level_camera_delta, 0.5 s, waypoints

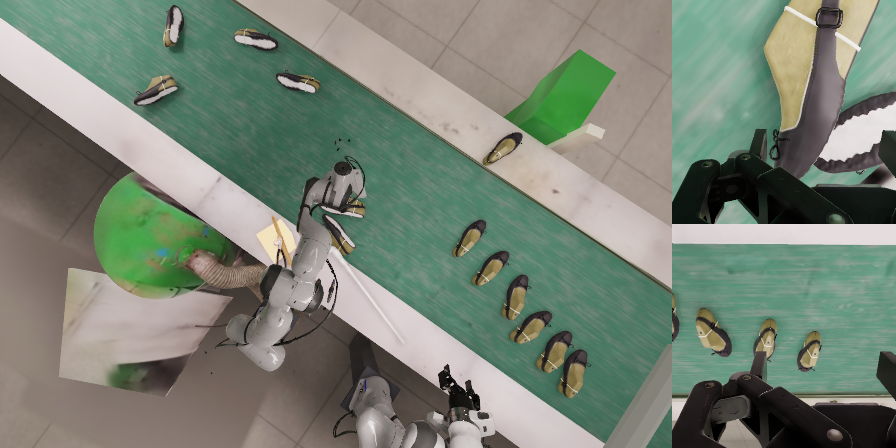R 429 1071 -474, 27 88 39, -82 0 58, 89. L 7 1390 198, -3 97 -24, 19 -23 -95, 89. Camera 1511, -1 100 6, 100 1 0

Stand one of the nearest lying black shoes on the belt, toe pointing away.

L506564492500502499500
